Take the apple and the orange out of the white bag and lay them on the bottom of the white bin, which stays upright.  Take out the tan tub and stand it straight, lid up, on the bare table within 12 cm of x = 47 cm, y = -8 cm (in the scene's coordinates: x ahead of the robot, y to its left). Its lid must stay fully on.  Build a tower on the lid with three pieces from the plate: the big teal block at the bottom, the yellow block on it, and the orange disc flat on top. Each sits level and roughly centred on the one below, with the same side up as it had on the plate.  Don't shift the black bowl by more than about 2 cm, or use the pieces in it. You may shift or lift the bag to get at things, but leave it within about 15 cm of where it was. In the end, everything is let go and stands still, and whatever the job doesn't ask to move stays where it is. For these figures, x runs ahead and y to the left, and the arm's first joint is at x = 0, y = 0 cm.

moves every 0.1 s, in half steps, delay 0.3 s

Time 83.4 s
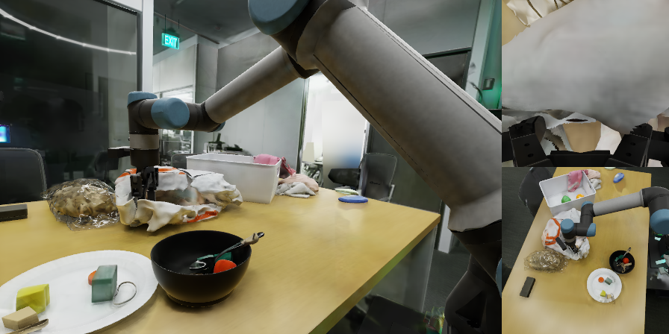C507 R429558422504600501499499600062

R508532494
R508532494
R511530495
R511530495
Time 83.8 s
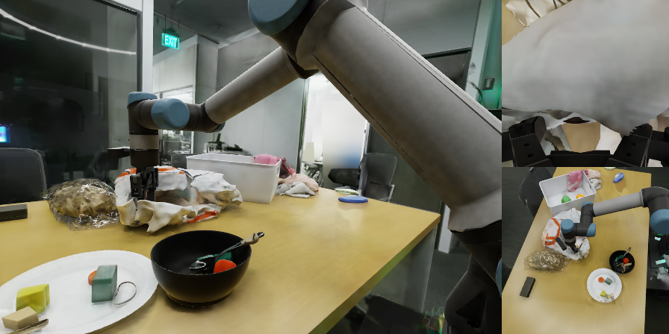C507 R429558422504600502499498600062

R511530495
R511530495496500495500
R511530495496500495500
R511530495
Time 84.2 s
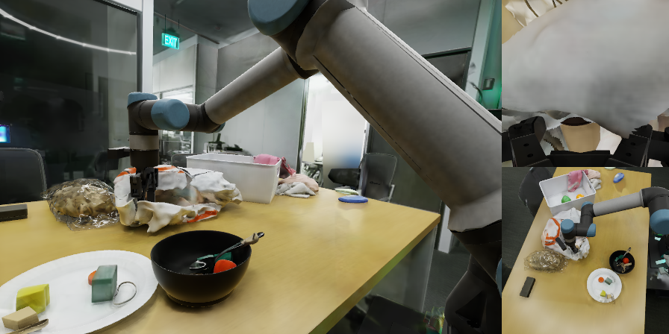C507 R429558422503600502499498600062

R509530496
R509530496
R509530496
R509530496
